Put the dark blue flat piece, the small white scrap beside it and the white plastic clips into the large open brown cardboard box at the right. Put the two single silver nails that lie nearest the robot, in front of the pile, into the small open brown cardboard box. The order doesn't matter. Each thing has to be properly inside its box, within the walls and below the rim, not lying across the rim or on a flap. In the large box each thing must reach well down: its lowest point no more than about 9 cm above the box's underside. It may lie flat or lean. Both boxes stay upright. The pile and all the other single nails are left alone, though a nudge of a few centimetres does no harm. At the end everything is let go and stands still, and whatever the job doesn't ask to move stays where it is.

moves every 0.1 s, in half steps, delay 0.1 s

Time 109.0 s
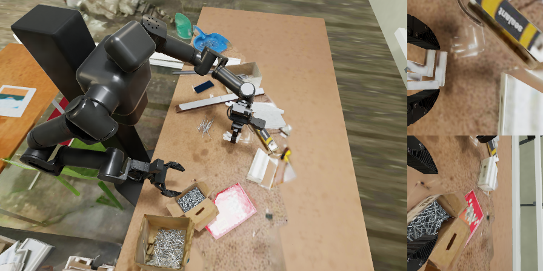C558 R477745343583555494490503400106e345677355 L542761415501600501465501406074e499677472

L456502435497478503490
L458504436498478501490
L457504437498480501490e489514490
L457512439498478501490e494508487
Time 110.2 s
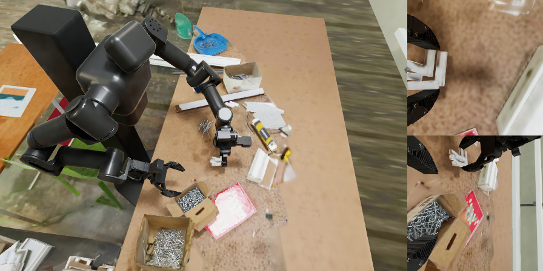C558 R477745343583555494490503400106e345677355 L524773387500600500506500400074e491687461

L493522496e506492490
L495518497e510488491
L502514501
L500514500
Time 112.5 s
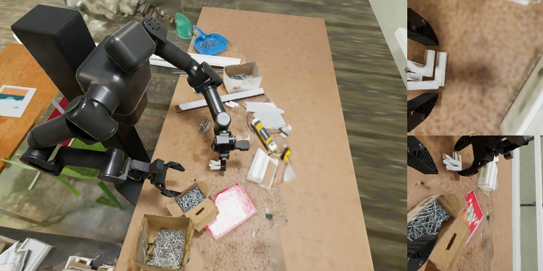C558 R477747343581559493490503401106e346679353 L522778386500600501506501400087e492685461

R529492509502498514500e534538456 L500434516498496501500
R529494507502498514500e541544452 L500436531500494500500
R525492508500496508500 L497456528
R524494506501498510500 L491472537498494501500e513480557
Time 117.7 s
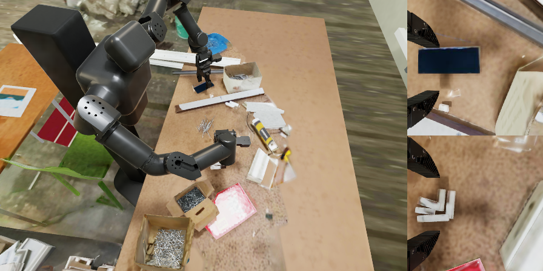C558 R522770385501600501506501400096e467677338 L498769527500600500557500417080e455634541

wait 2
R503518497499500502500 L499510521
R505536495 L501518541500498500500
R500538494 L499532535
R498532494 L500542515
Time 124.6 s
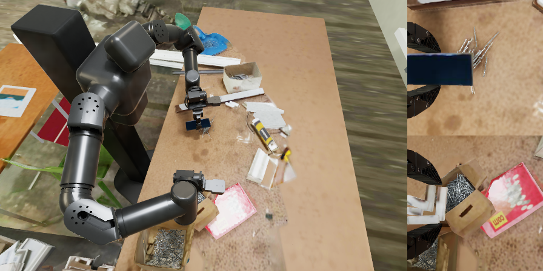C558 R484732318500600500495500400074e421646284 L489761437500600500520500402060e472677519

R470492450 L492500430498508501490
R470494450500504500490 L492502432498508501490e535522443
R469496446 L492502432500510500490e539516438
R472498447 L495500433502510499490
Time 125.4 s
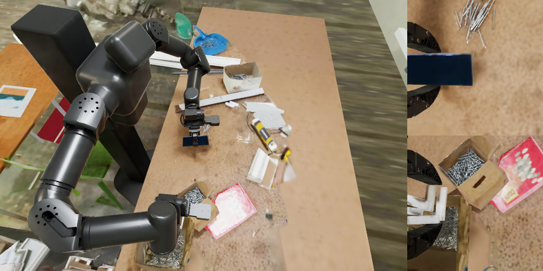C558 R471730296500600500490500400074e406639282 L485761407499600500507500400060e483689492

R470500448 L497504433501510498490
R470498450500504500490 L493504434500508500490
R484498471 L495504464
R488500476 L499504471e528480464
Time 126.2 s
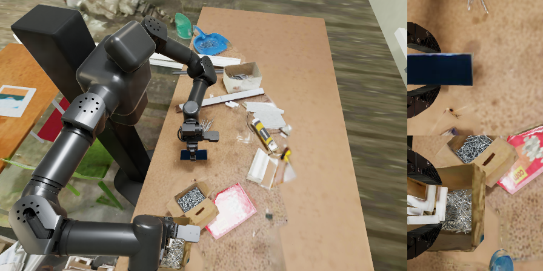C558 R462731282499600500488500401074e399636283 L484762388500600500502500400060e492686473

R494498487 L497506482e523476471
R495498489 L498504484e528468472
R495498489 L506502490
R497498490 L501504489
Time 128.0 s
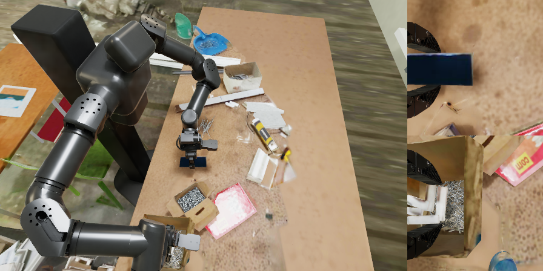C558 R463747278500600500488500401074e402640283 L483770382501600500501500400060e497680462

R493572504 L499528502
R493564504 L496526501
R495546503 L496520501
R497538503 L496514501
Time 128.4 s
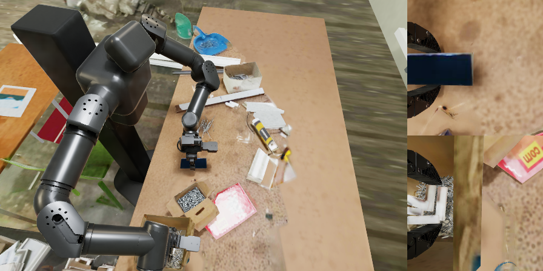C558 R463761278500600500488500401074e406644283 L483775382501600500502500400060e495681461

R497534503 L498510501
R495532503 L498510501
R497526503 L496508501
R496522501 L496508501
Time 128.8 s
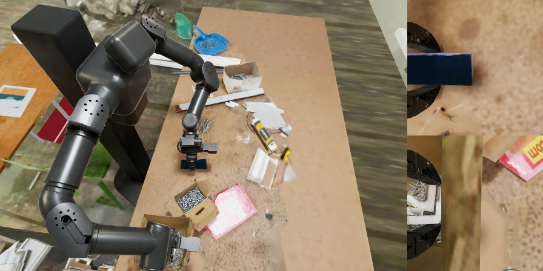C558 R463766278500600500488500401074e408646283 L483777382501600500502500400060e495682460

R496518501 L498506501
R497518503 L499506502
R499518502 L496506501
R499518502 L496506501
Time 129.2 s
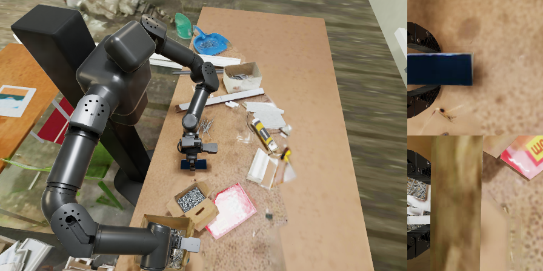C558 R463769278500600500488500401074e409648283 L483778382501600500502500400060e495682460

R499512502 L498504501
R497506503
hold
hold
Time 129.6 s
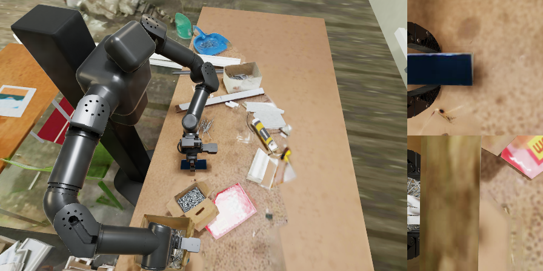C558 R463771278500600500488500401074e409649283 L483778382501600500501500400060e495682460

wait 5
R500500500499500498514 L498500501500500500514
R500500500499500498515 L500500500500500500513
R498500501500500500512 L500500500500500500511
R500500500500500500506 L500500500500500500505
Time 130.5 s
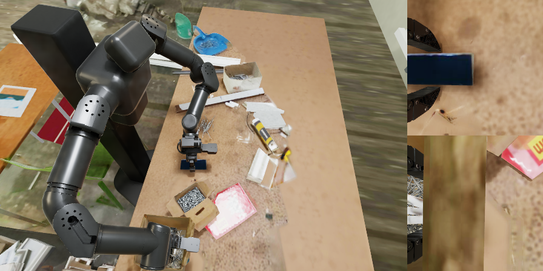C558 R462771278500600500488500401086e409648283 L483778382501600500501500400071e494682460

hold
hold
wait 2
R500474500 L501472502
R500446500 L502446506
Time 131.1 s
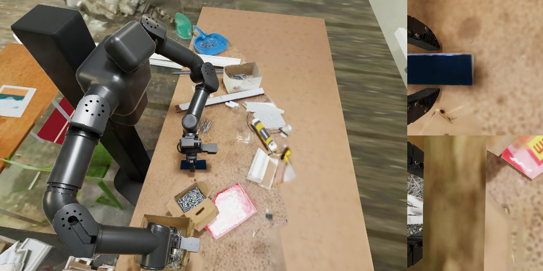C558 R462770279500600500488500401087e408648283 L483778383500600501501501400072e495682461

R507412496 L509432520498506501500
R507392496 L514432538498512501500
R510400497 L516452543498514501500
R510416497 L515472540498512499500
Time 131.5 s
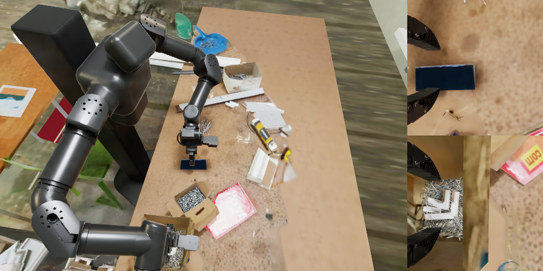C558 R461753279499600500488500401087e403642283 L484766389500600501495501400072e499676468

R509424502 L513484540500510500500
R508448498 L507490527500506500500e517470516
R510454514 L511492534500508500469e516464523
R509446533 L516492552501514498469
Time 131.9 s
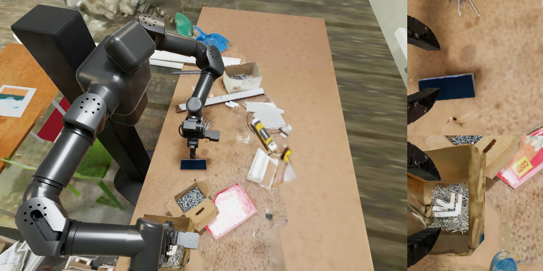C558 R462741280500600500488500401087e400638283 L485763395499600500488500401069e502671475

R511456526 L514494546501510498477
R514476536499496498500 L512496546500512500492
R513488557 L514498560500518500500
R517490566 L521498571502516499500
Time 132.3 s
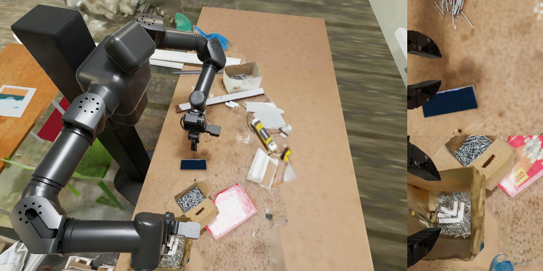C558 R464734287500600500489500401087e400637283 L488762405500600500478500402042e503666483

R513498567500496500500 L518496568500516500500
R512504569 L520498569499518498500
R510508570501496502500 L518498570500518500500
R510508568501494502500 L516498570500516500500
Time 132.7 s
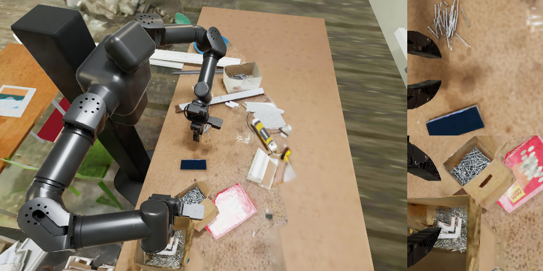C558 R467733301501600500490500401087e402639282 L491762419500600500465500406042e502659494

R513510571 L521498571501516498500
R512510569 L516498568502516499500
R510514570500496500493 L517498566500516500500e474486552
R510516570500496500493 L520498569500518500500e469488554
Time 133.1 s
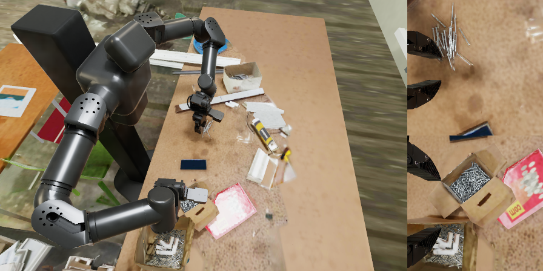C558 R470735314500600499492499400086e407642283 L494762434500600500453500412042e499654504

R510518568502496501494e528538505 L520498567500516500500
R509522566e529544509 L519496565499514498500
R510528570502496499500 L520498569499516498500
R508526568 L518498568500516500500
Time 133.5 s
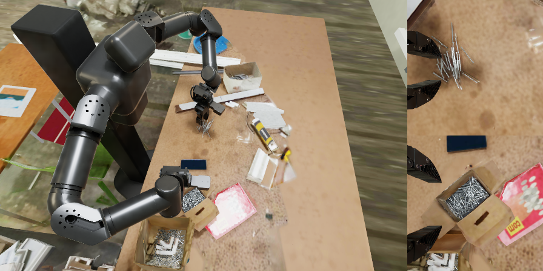C558 R473739327500600500494500400081e413649284 L497762447500600500442500418042e493651514

R509526566 L520498567502516499500
R509528566501496502500 L521498571502516499500
R509528564 L518498568500516500500
R511528563500496500500 L520498569499516498500e464494534
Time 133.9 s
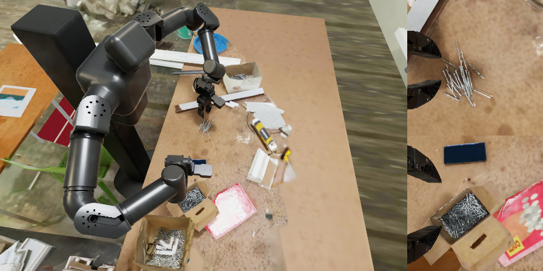C558 R475745342500600500496500400081e422657287 L501762463499600500431499428042e487647522

R511530563 L518498570501516498500e462496535
R509528564502496501500 L517498566500514500500
R508528562 L517496564500516500500
R512528563500498500500 L522494567499516498500
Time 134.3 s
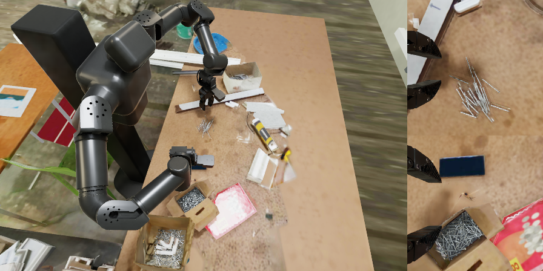C558 R478751355501600500498500400081e430665292 L504763478499600500422500437042e480645528

R509528564 L519496563499516498500
R509528564501496502500e548524533 L515500566500516500500
R511530563e551520536 L513502567500516500500
R515526558498496501500 L513502565500516500500
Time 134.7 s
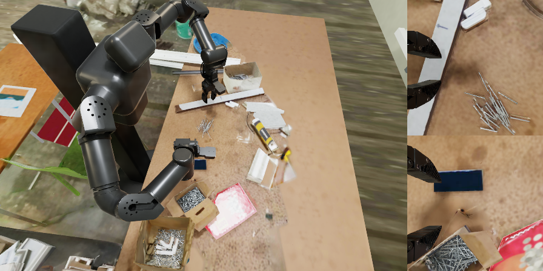C558 R480756366500600501499501400081e437671298 L507763490500600500415500447042e473643532

R512528553 L511508559500512500500
R508530547 L511512551499506498500
R504528540 L508512545500504500500
R504522532e528502521 L506512538
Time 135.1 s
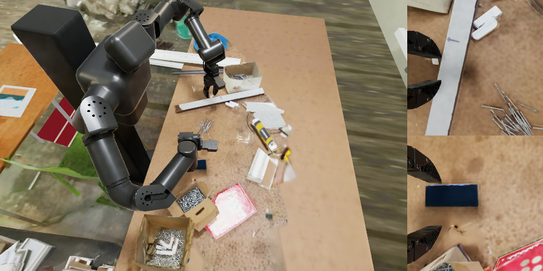C558 R482762377500600500501500400081e444676306 L510764501500600500411500454042e467643536

R504516522e526492514 L506510530500502500500
R504514509 L504508524
R503516505 L503508518
R503516505 L502508516
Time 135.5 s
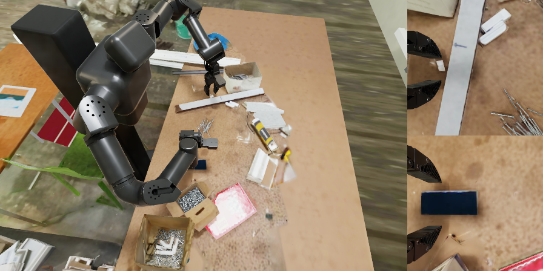C558 R483765381500600500501500400081e448676309 L511766507500600500411500455042e465643537

R502514506 L502508514
R499514504e511492503 L502508514
R499514504e513490503 L502508514
R502510501 L501506512
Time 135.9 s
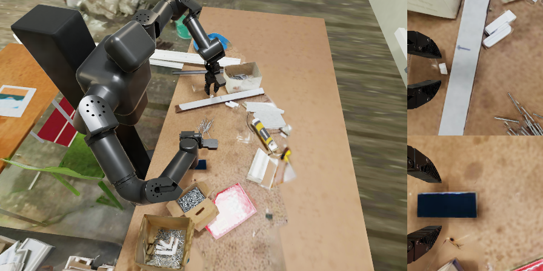C558 R483768382499600500501500400081e449676310 L512768510500600500411500455042e465643537

R504504501 L500504506
hold
hold
hold
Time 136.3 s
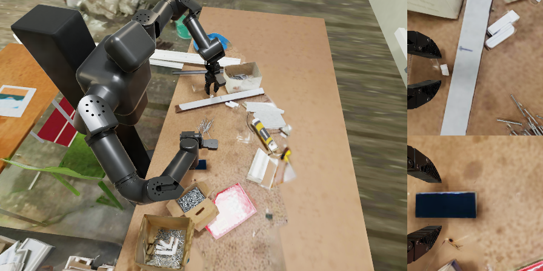C558 R483769382500600500501500400081e450676311 L512768511500600500411500455042e466644536

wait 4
R501520498 L498520501500494500500
R504540493 L498540499500488500500
R498548492 L496546501500492500500
R495546497 L497542503
R494528500500500500460 L495524503502500501460
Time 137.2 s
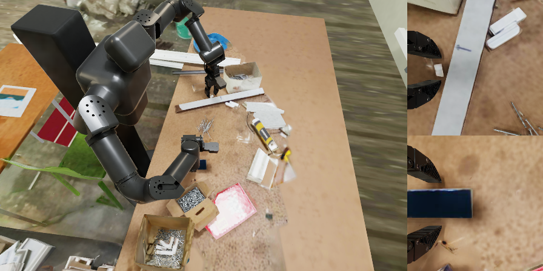C558 R484776382500600500501500400081e451677312 L512775511501600499413500450042e469645535

R496510499500500500460 L496508499502502501460
R498502499500500500460 L501500498500502500469
R498500499500500500460 L501500498500500500476
R498500499500500500460 L501500498500500500476
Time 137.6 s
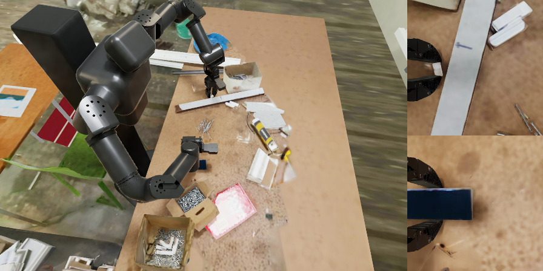C558 R484778382500600500501500400060e450678313 L511777511500600500413500450025e470646534

R498500499500500500460 L499500498500500500476
R499456498 L499458498
R499412498 L499416498
R509412502 L513416493
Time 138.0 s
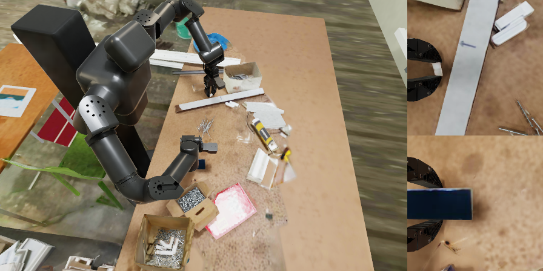C558 R482773381499600500501500400060e450677312 L509772512499600501413499450025e468644535

R509434502 L516436490
R502466499 L509468494
R504488501 L509488496
L503496497
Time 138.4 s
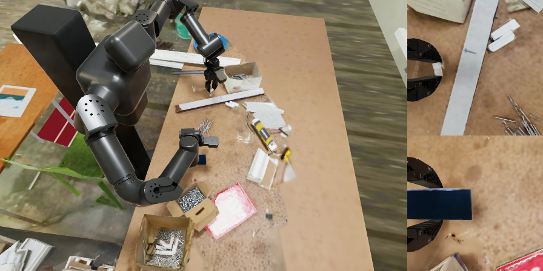C558 R483762382500600500501500400060e450673308 L511762511500600500413500450025e461642538

L503496497
L506498498
L506498498
L506496498
L505496497
L505498497
L503498497
L503498497
L503498497
L503498497
L503498497
L504498499
L504498499
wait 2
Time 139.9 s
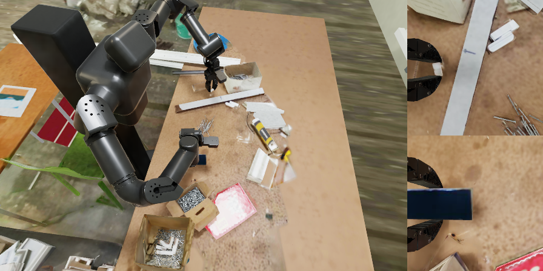C558 R483762382500600500501500400060e450673308 L511762511500600500413500450025e461642538

R495478483 L495498474
R493458465 L491498451500504500490
R493448450499502498490 L488498439498506501490
R493446448499504498490 L489498441
R494460460e485454465 L491498457
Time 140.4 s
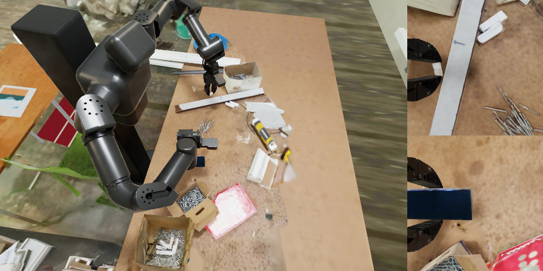C558 R481754375500600500500500400060e446668302 L509762502500600500413500451025e465642537

R495466456e483452465 L489500451500504500490
R489464443500502500490 L484500440
R486462440 L482500432501506502490
R488468439 L485500434
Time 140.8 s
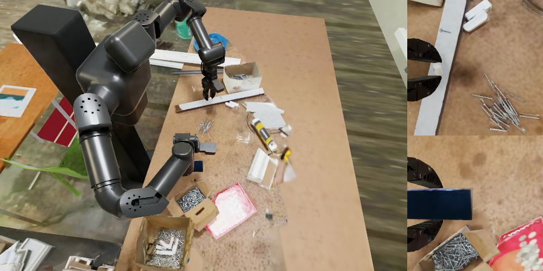C558 R479747365500600500498500400060e440660294 L507762490500600500412500452025e472643533

R487472435499502498490 L482500432500504500490
R487476433 L482500432e533520475
R485476436500504500490 L482500432500504500490e532524473
R485476434 L481502428499506502490
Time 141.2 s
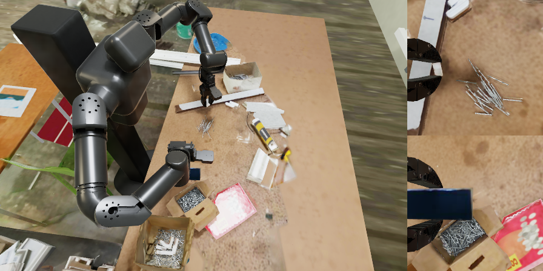C558 R476742352500600500497500400060e430653288 L504761476501600501411501454025e480645528

R487478433 L482502432
R487478433499502498490 L485500436500504500490
R486478431 L484500432
R488478431499504498490 L484500432500504500490
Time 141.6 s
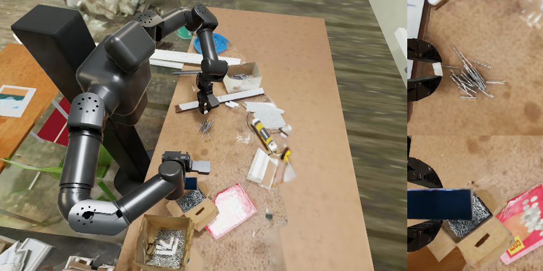C558 R472737339500600500496500400060e420647284 L500761462500600500410500457025e488649520

R488478431 L485502434
R486478429500504500490 L484502432500504500490e528530456
R486478431 L485502434e523532455
R488482431499504498490 L482502432499504502490
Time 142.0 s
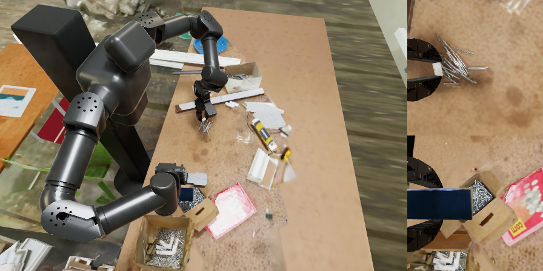C558 R468733323500600501494500400060e409641283 L496761447500600501409501460025e496654509

R487484429 L484502430
R486484429500504500490 L484500432
R486488429 L484500432500504500490
R485492427500504500490 L484502432
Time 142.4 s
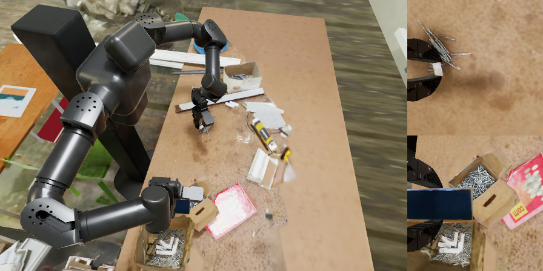C558 R465730311500600501493501400060e402638282 L494761434500600500408500461025e500658499

R483494428500506500490 L483502434
R483496428 L483502434500504500490
R483498428 L482502432e509526440
R484498432498504499490 L483502434e505526441
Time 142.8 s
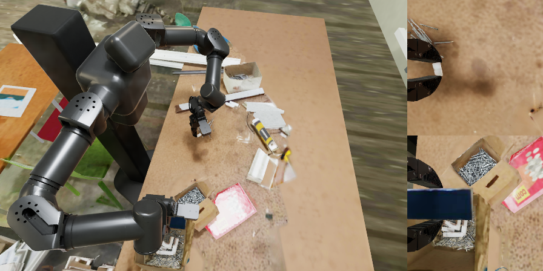C558 R462730297500600501491501400060e397636283 L490761420500600500407500464025e504661487

R485504434 L482502432501502502490
R483512434 L484500430500504500490
R484514438500504500490 L487500433
R488538462 L485504434500502500490
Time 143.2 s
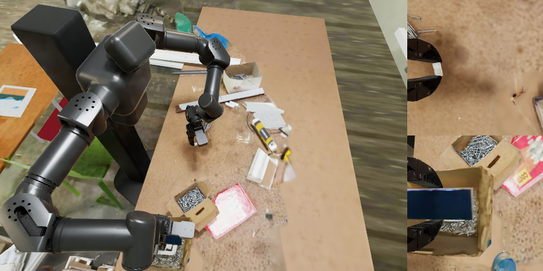C558 R459732283501600500489500401060e395636283 L487761406500600500406500466025e505665473

R493562481 L484506432500504500490
R490570494 L485508434
R489572499 L486518440e482528439
R492574502 L485528442500502500490e474534441
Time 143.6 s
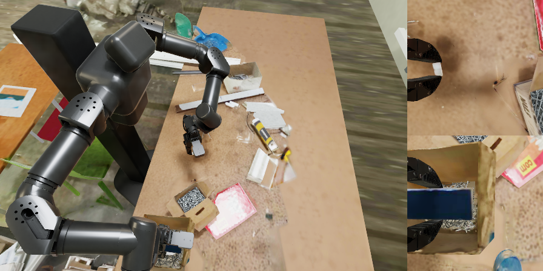C558 R459743279502600499488499401060e396637283 L484762392501600500405501468025e504666460

R491572504 L481532443501504502490
R492542502 L489518466
R492534502 L494522479
R498538501 L495532481
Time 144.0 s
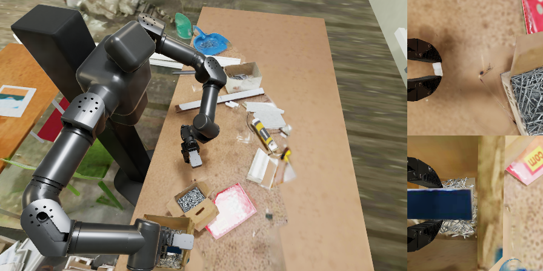C558 R458755279501600499488500401060e399640283 L482766382500600500405500470025e500671449

R493542504 L491532480e477528475
R494532502 L494526487e479526485
R496524499 L494522491
R496520499 L495518495
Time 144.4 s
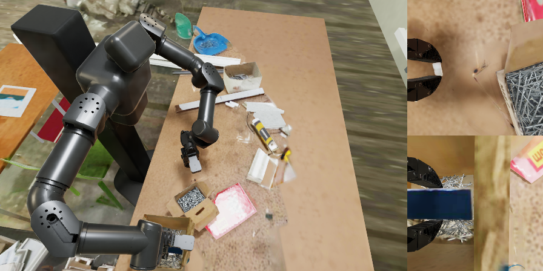C558 R458761279501600500488500401060e402642283 L481772379500600500405500470025e496674445

R496518501 L498516499
R496516501 L498518499
R496516501 L498518499
R496516501 L496516501e487518499
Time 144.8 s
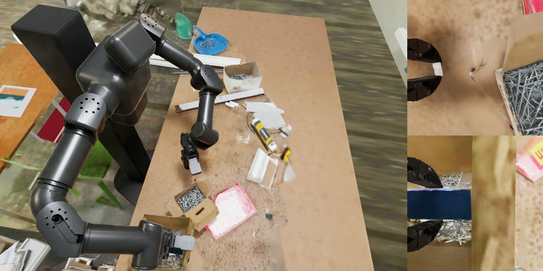C558 R458765279501600499488500401060e403643283 L481775378500600500405500470025e495676444

R496516501 L496516501e487518499
R496510501 L496510499
R496504499
hold
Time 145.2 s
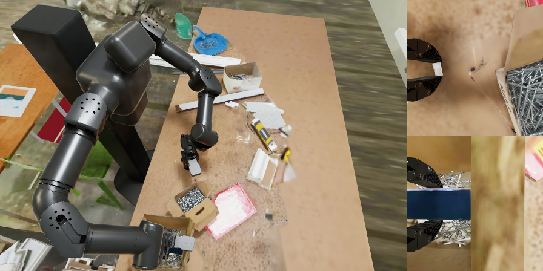C558 R458767279501600500488500401060e404644283 L480777378500600500405500470025e493678444

hold
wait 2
R498500501502500501514 L498500501500500500517
R498500501502500501513 L498500501500500500517
R502500499500500500511 L500500500500500500515
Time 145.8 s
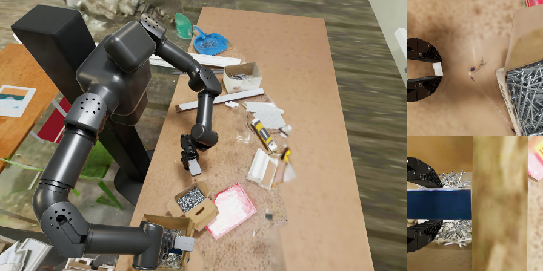C558 R457767279500600501488501401064e404644283 L480777378500600500405500470031e493678443

R502498499500500500505 L500500500500500500506
hold
hold
hold
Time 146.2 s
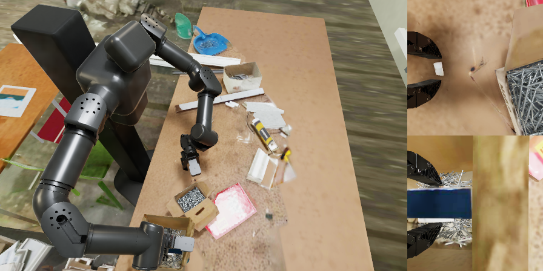C558 R457767279500600501488501401071e404644283 L480777378500600500405500470041e493678444

hold
R502472499 L500488500
R502444499 L500478500
R505428497 L502472501
R506426498 L505472505
R506424498 L505472505
